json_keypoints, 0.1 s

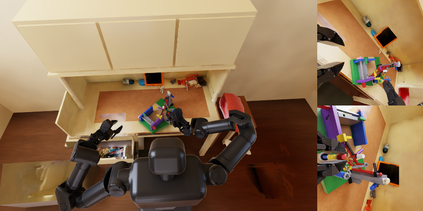R 488 -61 142, 77 42 -48, 48 -88 0, 15. L 364 286 253, 69 -44 -57, -67 -69 -28, 38. Camera -165 36 1249, 55 -2 -83, -5 -100 -1
{"right": {"points": [396.0, -111.6, 200.0, 479.8, -46.0, 141.8, 496.6, -76.7, 141.9]}, "left": {"points": [280.6, 338.6, 321.3, 344.4, 266.1, 244.4, 383.2, 306.4, 260.7]}}

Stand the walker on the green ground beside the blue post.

{"right": {"points": [395.2, -111.2, 198.8, 476.4, -40.9, 140.6, 498.3, -80.9, 140.7]}, "left": {"points": [280.5, 338.7, 321.2, 344.2, 265.8, 244.3, 383.6, 306.8, 260.9]}}
